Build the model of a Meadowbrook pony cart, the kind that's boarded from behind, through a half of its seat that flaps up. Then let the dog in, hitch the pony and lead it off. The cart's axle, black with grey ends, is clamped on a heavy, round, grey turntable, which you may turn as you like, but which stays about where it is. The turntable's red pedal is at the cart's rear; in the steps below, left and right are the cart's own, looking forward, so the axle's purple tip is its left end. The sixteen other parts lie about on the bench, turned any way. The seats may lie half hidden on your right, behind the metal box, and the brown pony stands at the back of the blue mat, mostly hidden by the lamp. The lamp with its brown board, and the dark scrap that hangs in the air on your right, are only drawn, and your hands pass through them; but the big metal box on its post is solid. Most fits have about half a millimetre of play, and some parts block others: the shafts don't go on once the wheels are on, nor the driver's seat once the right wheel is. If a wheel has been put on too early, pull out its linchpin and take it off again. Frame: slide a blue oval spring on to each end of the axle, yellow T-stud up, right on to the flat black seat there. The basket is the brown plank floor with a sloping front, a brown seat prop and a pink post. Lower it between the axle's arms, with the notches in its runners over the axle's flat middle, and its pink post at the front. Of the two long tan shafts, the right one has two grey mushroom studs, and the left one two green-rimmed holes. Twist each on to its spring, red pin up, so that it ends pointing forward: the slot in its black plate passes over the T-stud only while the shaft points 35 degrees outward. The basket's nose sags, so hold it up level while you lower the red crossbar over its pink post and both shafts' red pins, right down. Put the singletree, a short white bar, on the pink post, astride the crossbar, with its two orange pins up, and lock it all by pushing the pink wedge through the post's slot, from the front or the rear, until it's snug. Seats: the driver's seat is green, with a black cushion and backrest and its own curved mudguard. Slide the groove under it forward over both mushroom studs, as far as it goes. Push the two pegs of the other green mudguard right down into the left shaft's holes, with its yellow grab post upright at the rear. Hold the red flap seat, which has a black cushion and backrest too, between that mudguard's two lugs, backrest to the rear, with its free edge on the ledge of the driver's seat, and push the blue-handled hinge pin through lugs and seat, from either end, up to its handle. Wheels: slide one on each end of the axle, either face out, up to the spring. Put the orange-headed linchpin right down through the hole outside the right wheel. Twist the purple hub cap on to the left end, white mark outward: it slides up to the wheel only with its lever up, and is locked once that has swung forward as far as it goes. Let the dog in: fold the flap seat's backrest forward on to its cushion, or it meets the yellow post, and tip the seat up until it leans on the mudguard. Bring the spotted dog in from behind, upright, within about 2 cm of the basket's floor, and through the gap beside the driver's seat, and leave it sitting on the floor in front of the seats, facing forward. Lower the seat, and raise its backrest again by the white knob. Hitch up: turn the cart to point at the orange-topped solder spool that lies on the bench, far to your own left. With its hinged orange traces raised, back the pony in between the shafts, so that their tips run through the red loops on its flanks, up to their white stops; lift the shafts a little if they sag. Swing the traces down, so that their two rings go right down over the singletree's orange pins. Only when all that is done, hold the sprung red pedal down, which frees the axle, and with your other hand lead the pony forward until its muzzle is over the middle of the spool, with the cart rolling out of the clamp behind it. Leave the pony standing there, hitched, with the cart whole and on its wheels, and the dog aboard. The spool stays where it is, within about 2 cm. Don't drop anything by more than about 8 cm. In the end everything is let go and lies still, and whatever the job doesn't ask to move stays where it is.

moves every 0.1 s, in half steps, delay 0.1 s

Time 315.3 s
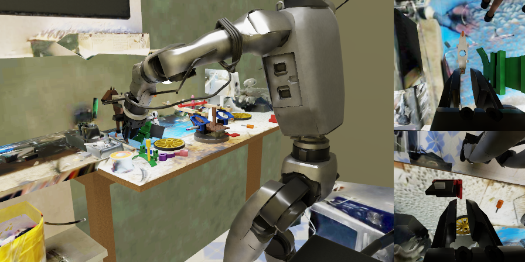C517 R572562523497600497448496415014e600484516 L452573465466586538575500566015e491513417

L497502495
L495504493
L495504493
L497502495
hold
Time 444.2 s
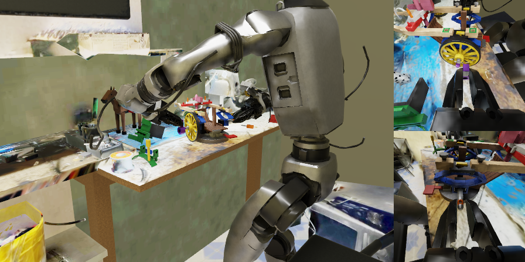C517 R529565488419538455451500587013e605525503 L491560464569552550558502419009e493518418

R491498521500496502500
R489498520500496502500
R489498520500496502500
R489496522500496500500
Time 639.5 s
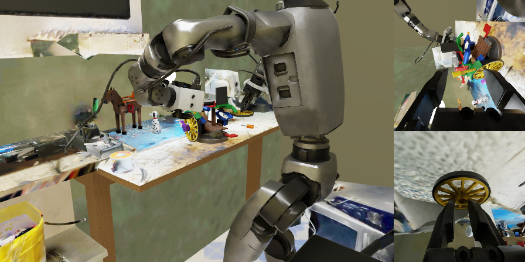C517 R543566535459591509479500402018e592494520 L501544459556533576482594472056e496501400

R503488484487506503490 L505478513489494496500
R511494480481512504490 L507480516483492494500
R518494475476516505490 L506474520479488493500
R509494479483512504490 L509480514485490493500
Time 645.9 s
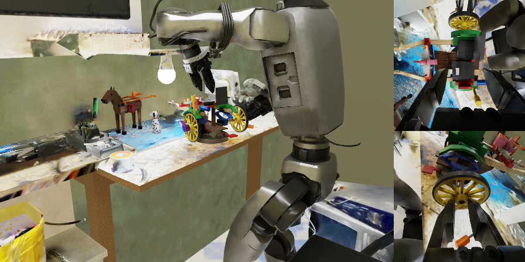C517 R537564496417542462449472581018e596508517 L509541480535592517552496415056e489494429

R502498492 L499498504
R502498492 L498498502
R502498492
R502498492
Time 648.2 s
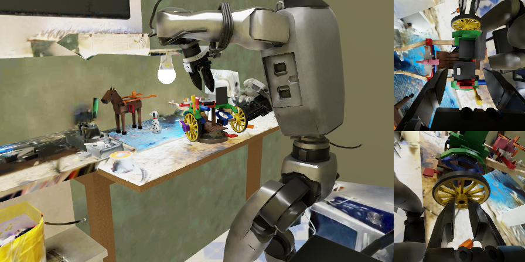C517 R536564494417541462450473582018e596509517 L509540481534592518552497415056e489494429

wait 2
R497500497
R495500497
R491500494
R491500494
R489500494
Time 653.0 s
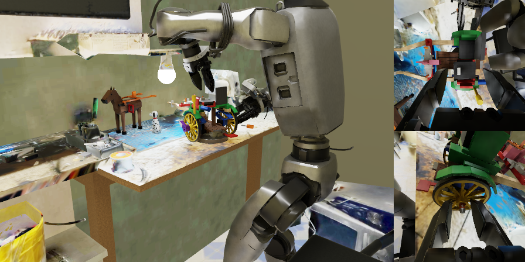C517 R527564489417541462449473582028e591511517 L509540481534592518552497415056e489494429

hold
R507500506
R512498509
R516500510
R518500510
R517502506
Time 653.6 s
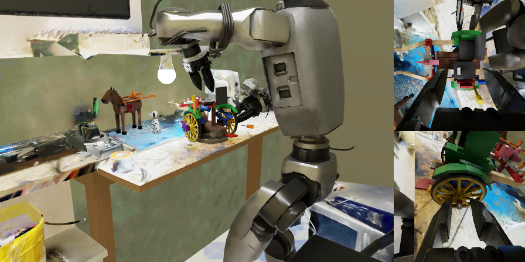C517 R528563490416540463451473583028e592511517 L509540481534592518552497415056e489494429

R517502506
R516502503
R516502503
R516502503
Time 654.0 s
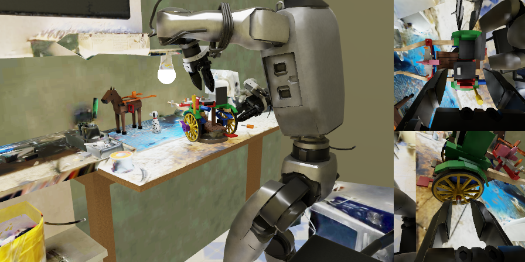C517 R530563491416540463451472583028e593510517 L509540481534592518552497415056e489494429

R516504503
R518504504
R518504504
R517504506
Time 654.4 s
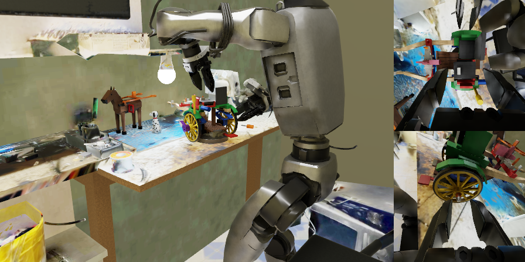C517 R532563492416540463451472583028e594509517 L509540481534592518552497415056e489494429

R515504505
R518504504
R518504504
R514504503
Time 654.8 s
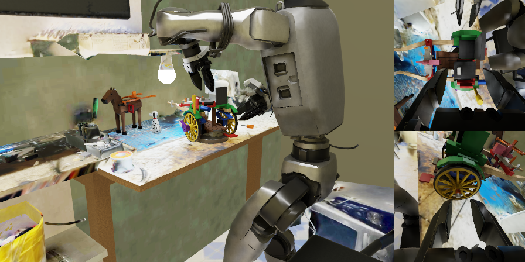C517 R534563493416539463451472583028e595509517 L509540481534592518552497415056e489494429

R510504500
R508504500
R508504500
R509504498
R509504498
R509504498
R507504497
R507504497
R507504497
R507504497
R507504497
R507504497
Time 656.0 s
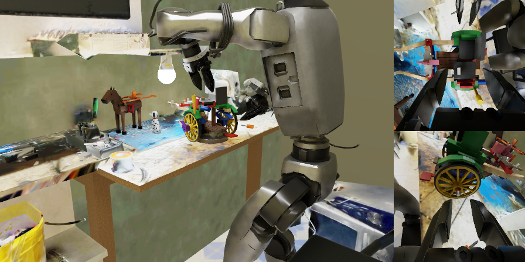C517 R534563494416540463450472582028e596508517 L509540481534592518552497415056e489494429

R504502499
hold
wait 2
R514498503511490496493
R524494503521480496493
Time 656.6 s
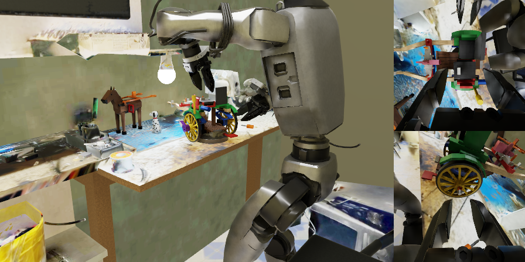C517 R535563494417541462450472582026e596508517 L509540481534592518552497415056e489494429

R524496503521480496495
R525498499523478497500
R528500502526476495500
R524500503522482494500
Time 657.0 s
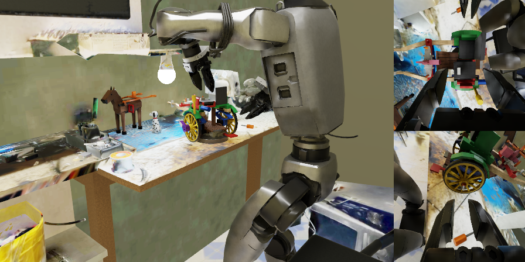C517 R540562495423549458438462569021e598503517 L509540481534592518552497415056e489494429

R524502501524480495500
R526502504528476494500
R519502506524482495500
R516502503524480495500
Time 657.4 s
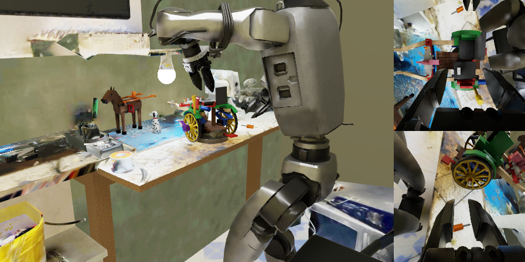C517 R544562495430557457429455555021e599498517 L509540481534592518552497415056e489494429

R518502504528478494500
R517500508534472493500
R515500505534468495500
R507500504534466495500
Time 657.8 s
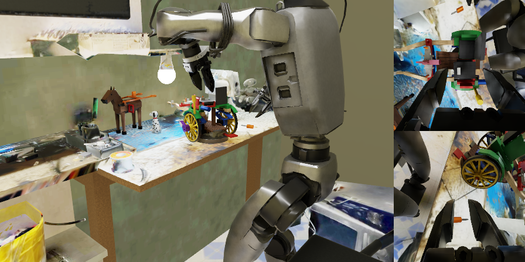C517 R547561496438565457422451538021e600495517 L509540481534592518552497415056e489494429

R505502505532466495500
R501502504532464495500
R501504504529464496500
R499504506529464496500
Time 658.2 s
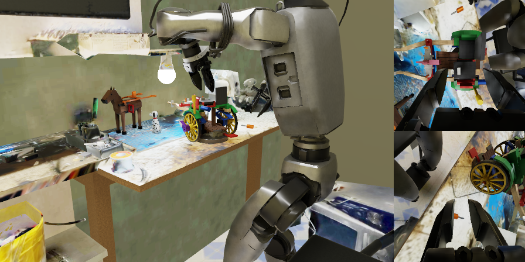C517 R548562496451576458414449507021e599492517 L509540481534592518552497415056e489494429

R499504506530464494500
R496504507530464494500
R498504510530464494500
R497504514531466497500
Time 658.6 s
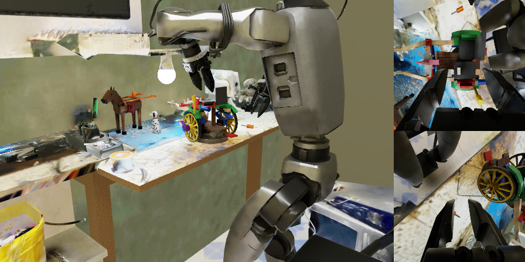C517 R549562497464585462414454480021e597492518 L509540481534592518552497415056e489494429

R496502518533466497500
R494500519533468497500
R494500519531470497500
R495500513523480499500
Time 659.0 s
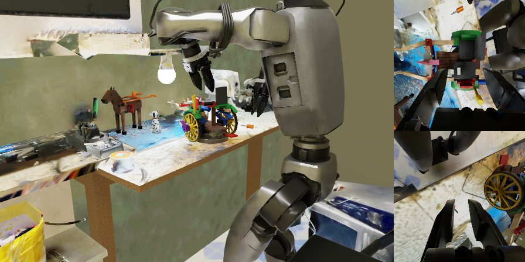C517 R549563499472591470418461458021e595491519 L509540481534592518552497415056e489494429

R495500513523480499500
R495500513527478498500
R491498512523480499500
R493500513523478497500
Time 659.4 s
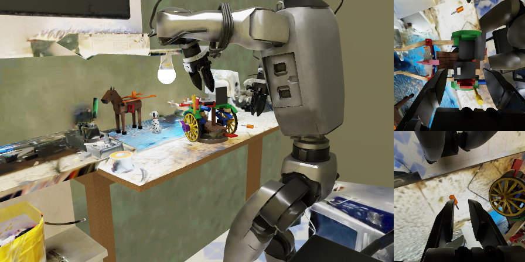C517 R550563501478596480424471442021e594491519 L509540481534592518552497415056e489494429

R493502513528474496500
R494500509521480496500
R492502509521480496500
R491502512523480497500
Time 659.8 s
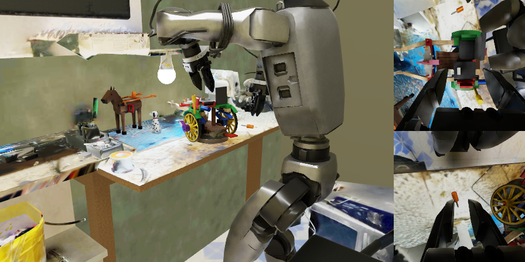C517 R550564502484598490432481429021e591492520 L509540481534592518552497415056e489494429

R490502510521480496500
R491502512519484498500
R487500512519484498500e485514503
R487500512521482496500
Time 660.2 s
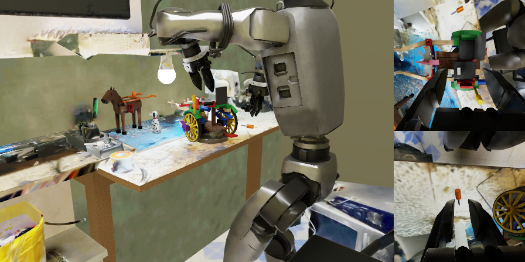C517 R549565504488599501441494420021e588493521 L509540481534592518552497415056e489494429

R484498509516484499500
R486496507510492500500
R489496506505496503500
R489496504
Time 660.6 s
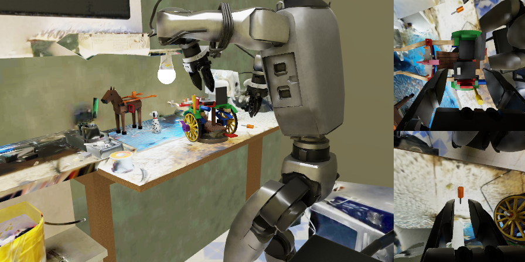C517 R549565505490599507446500416021e587494521 L509540481534592518552497415056e489494429

R489496502
R492496500
R492496500
R491496502
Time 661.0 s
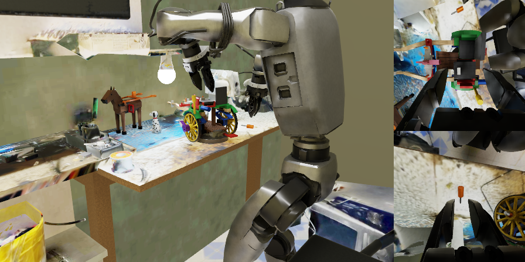C517 R548565505489599507447500415021e586494521 L509540481534592518552497415056e489494429

R491496502
R491496502
R491496502
R491496502
R491496502
R493498503
R496498501
hold
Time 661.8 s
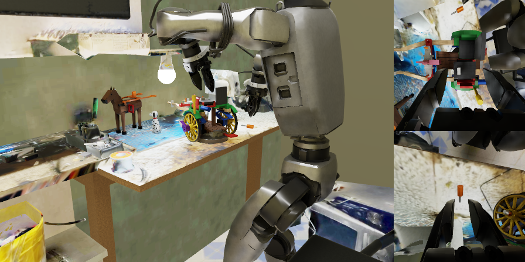C517 R548564505488599507447500415021e586495521 L509540481534592518552497415056e489494429

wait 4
R496508501
R496514501
R495520503
R500522502
R500520502498500498500
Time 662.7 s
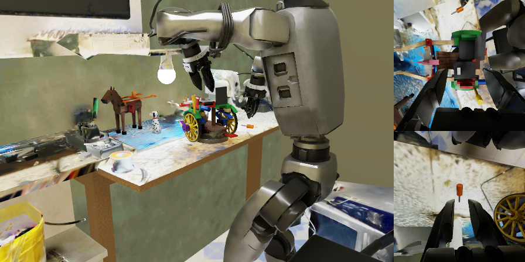C517 R547566505488599508447500415021e585496521 L509540481534592518552497415056e489494429

R502518502
R502516500
R504516501
R502514500
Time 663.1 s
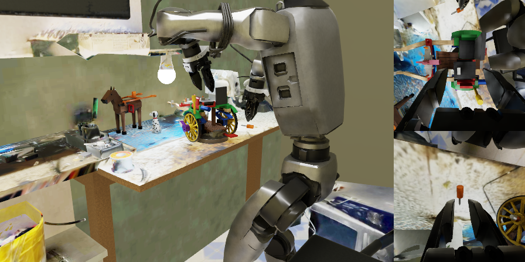C517 R546569506488599507447500415021e584497521 L509540481534592518552497415056e489494429

R502514500500498498500
R502516498
R504516499
R504514501
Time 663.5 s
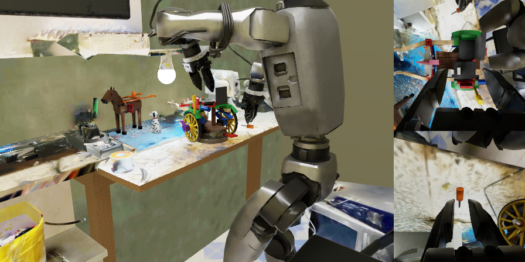C517 R546571506488599508448500415021e583499521 L509540481534592518552497415056e489494429

R502514500
R502516500
R502516500
R504514501
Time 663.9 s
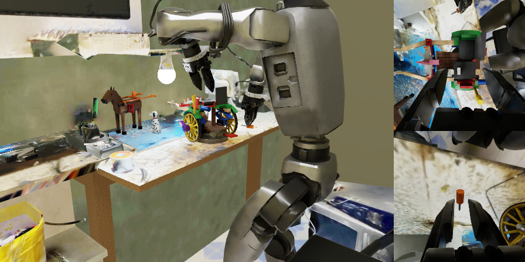C517 R546573506488599508448500415021e583500521 L509540481534592518552497415056e489494429

R504510499
R504506499
R502504498
R502504498
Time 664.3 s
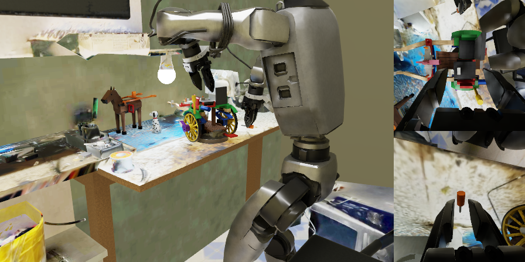C517 R546574506488599508448501415021e583501521 L509540481534592518552497415056e489494429

R502504498
R504504499
R504504499
R504504499
R504504499
R504504499
R502502498
R502502498
R503502497
R505502497
R505504497
R505504497
R502502498
hold
